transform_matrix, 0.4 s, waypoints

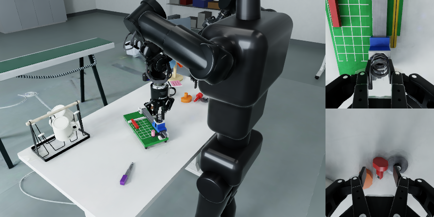R 320 -362 65, 0 7 -100, -100 -1 0, 58. L 297 62 99, 1 -1 -100, -44 -90 0, 30. Camera -257 801 704, 50 -69 -52, -81 -59 0
right matrix: 0.011 -1.000 0.000 0.320 -0.998 -0.011 0.067 -0.362 -0.067 0.000 -0.998 0.065; gripper: 0.058
left matrix: 0.897 -0.443 0.013 0.297 -0.442 -0.897 -0.009 0.062 0.016 0.003 -1.000 0.099; gripper: 0.030

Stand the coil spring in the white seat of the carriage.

left matrix: 0.897 -0.442 0.013 0.296 -0.442 -0.897 -0.010 0.064 0.016 0.003 -1.000 0.099; gripper: 0.044
